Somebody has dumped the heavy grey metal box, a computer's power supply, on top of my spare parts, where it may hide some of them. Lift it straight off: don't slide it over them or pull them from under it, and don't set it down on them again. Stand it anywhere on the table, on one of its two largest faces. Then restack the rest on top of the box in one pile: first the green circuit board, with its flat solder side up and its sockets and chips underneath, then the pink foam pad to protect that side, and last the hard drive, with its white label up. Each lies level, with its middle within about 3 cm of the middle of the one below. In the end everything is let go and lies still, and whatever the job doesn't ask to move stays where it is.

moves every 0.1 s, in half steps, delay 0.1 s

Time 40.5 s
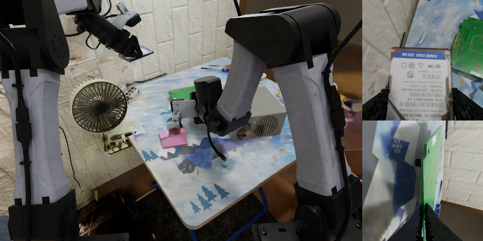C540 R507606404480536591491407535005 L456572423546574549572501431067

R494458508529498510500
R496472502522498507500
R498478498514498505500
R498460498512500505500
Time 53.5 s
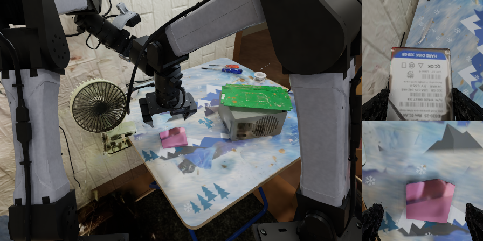C540 R485600367491596528596500529093 L456572423546574549572501431067

R526528473481502491500
R526528473481502491500
R526528473481500491500
R526528473481500491500
R526528473481500491500
R526528473481500491500
R526528473481500491500
R526528473481500491500
R521524477485500491500
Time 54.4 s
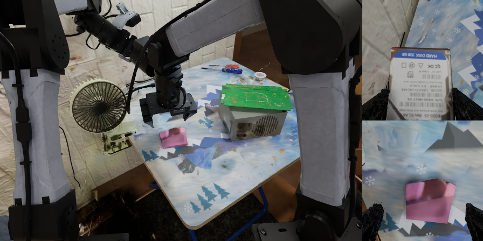C540 R486601367491596526596501528093 L456572423546574549572501431067

R517516479488500493500
R515510483490500493500
R513508483492500494500
R513508485492500494500
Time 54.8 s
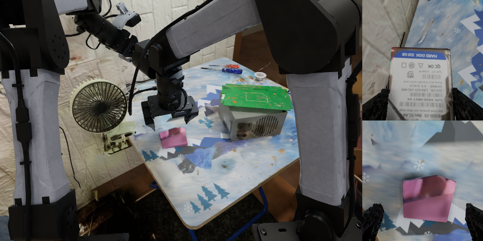C540 R487603366492597523596501528093 L456572423546574549572501431067

R513508487492500494500
R513508487492500494500
R513506487492500496500
R513506487492500496500
R511506487494500496500
R513506487494500494500
R511506487494498494500
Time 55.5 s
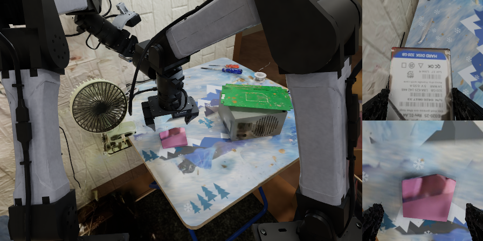C540 R487603365492597523596501528093 L456572423546574549572501431067

R513514487492498494500
R515526485492498494500
R515540485492498494500
R517550485492498494500
R511546491494498496500
R504538496
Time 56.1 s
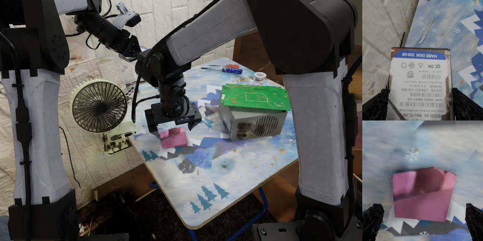C540 R489608363496598519596499527093 L456572423546574549572501431067

R500528502
R500524502
R502526496498498498500
R506528492494498496500
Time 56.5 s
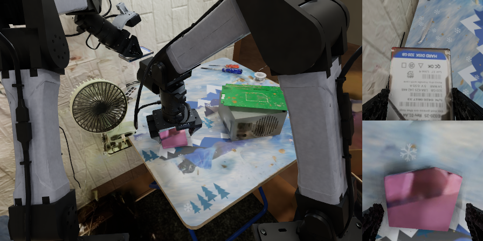C540 R490613363496598519596499527093 L456572423546574549572501431067

R513530485492498494500
R515530481490498493500
R515530481490498491500
R517530481490498491500
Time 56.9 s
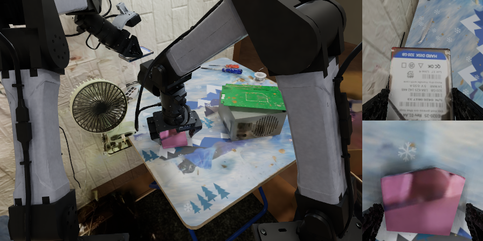C540 R490614363496598518596499527093 L456572423546574549572501431067

R517530481490498491462
R515528481490496491462
R519528481491498489480
R521528481491498489484
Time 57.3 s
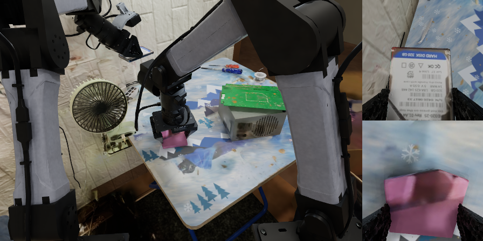C540 R489614363494598518596501527072 L456572423546574549572501431067

R521528481491498489484
R521528481491498489484
R521528481491498489490
R521528481491498489490
R515498489496498494490
R508470496500498496490
R506424502504498500490
R501376510510498505490
R515334515512500507490
R529308518514500507490
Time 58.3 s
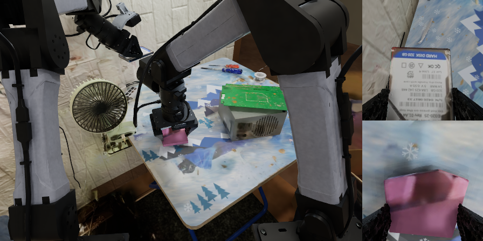C540 R488606364493598519596501527072 L456572423546574549572501431067

R573322520510504501490
R609348519506506494490
R641382520503510490490
R651396523503512490490
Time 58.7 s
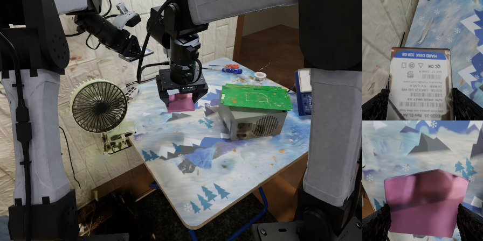C540 R497585370491597525598504522072 L456572423546574549572501431067

R655412525503512490490
R653422525502512492490
R653442523500512496490
R651456521498512498490
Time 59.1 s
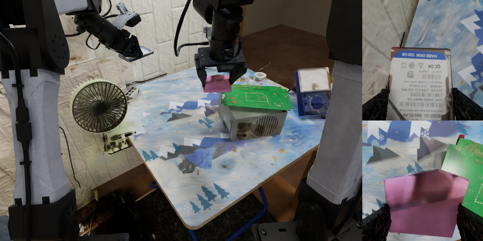C540 R523577377498597524600500508072 L456572423546574549572501431067

R635478516496510502490
R619494513496508504490
R568516504
R524536497498492502490
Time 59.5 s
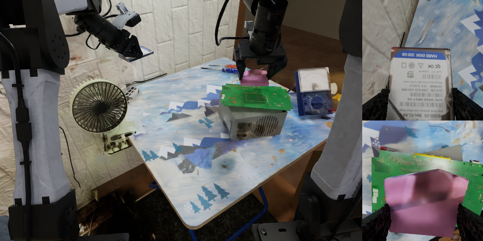C540 R548577382502598521600499495072 L456572423546574549572501431067

R494534492498488502490
R486514499502490502490
R485494509506492502490
R488492507506492502490
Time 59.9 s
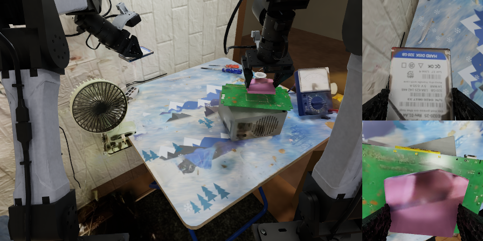C540 R551582380502598518600499495072 L456572423546574549572501431067

R488492503504492502490
R488492501504492502490
R488492501502494500490
R490494499502494500490
